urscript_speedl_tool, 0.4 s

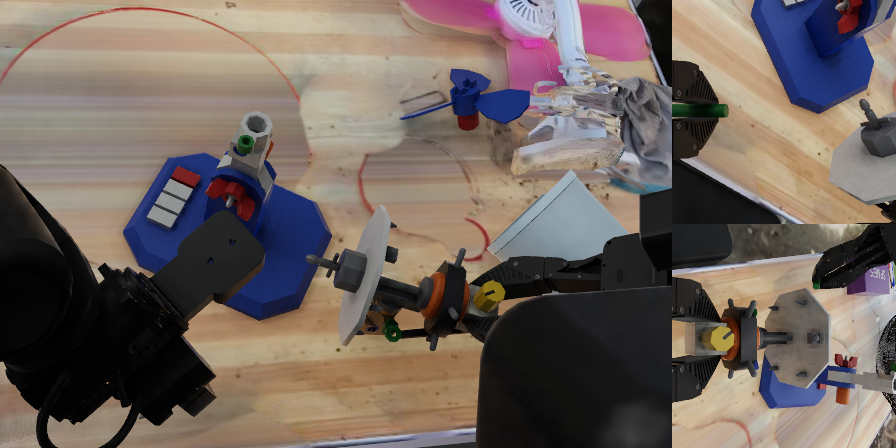R 295 749 384, -72 68 12, 17 1 98, 30. L 33 790 312, 21 94 28, 69 6 -72, 13. Camera 850, 18 84 51, 98 -21 0

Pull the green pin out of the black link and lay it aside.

speedl(in_tool([0.022, -0.001, 0.034, 0.74, 0.00, -0.67]), a=5) # right
rq_move(213) # right
speedl(in_tool([-0.074, -0.122, 0.095, -0.22, -0.74, 0.21]), a=5) # left
rq_move(255) # left
